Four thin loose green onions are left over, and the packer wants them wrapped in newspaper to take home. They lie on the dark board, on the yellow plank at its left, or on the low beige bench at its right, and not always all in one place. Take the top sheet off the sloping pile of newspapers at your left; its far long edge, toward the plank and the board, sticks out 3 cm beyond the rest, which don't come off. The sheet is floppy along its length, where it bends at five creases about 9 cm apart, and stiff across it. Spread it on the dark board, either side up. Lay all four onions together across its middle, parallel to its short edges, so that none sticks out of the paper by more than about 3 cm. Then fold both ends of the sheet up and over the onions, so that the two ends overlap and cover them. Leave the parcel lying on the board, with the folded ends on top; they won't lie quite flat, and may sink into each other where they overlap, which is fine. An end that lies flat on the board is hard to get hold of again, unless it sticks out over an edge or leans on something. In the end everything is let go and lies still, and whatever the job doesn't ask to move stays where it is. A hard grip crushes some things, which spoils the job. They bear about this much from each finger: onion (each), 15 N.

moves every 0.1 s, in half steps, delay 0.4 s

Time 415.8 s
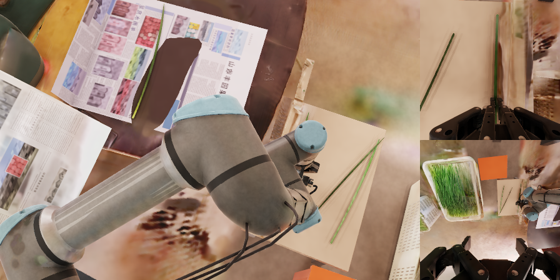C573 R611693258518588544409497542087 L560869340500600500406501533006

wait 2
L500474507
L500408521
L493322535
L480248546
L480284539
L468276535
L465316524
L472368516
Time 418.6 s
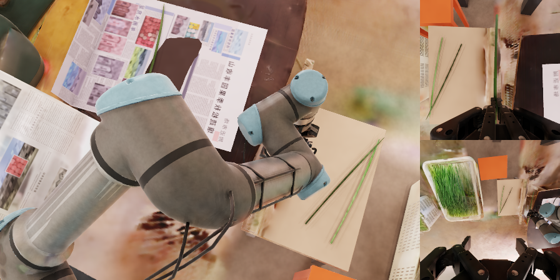C573 R611693258518588544409497542087 L549825355501600500406501533005

L257532662
L308526620
L269528621
L225532621
L265528600
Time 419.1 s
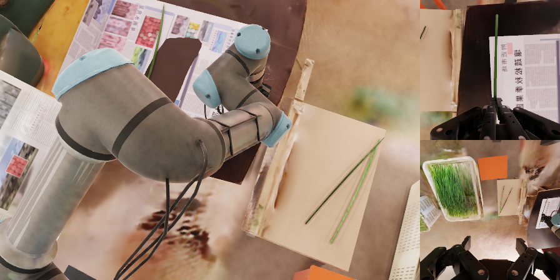C573 R611693258518588544409497542087 L519829383501600500406501533005

L253530588
L299524564
L356518542
L407514525
L451510513
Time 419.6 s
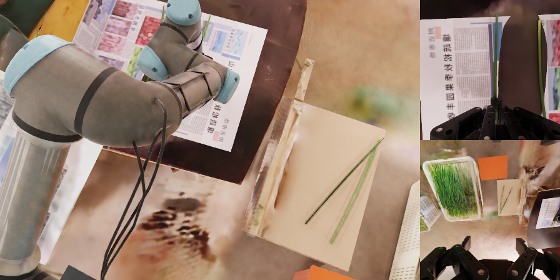C573 R611693258518588544409497542087 L483833403501600500406501533005

L476506505
L490506501
L496504500
L498504499
hold
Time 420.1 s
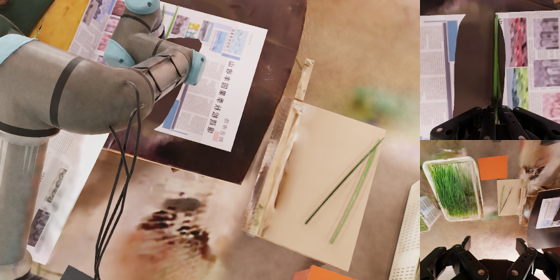C573 R611693258518588544409497542087 L462835409501600500406501533005

hold
hold
hold
hold
L502498501500500500516
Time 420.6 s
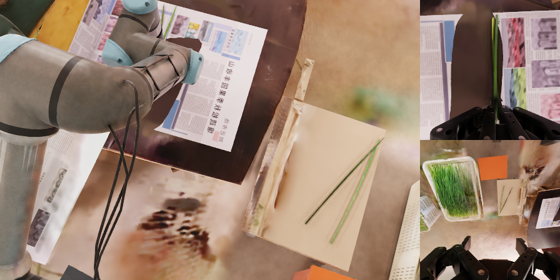C573 R611693258518588544409497542087 L461836409501600500406501533005

L502498501500500500516
L502498501500500500516
L500498500500500500516
L500474500500500500505
L500448500
L500422500
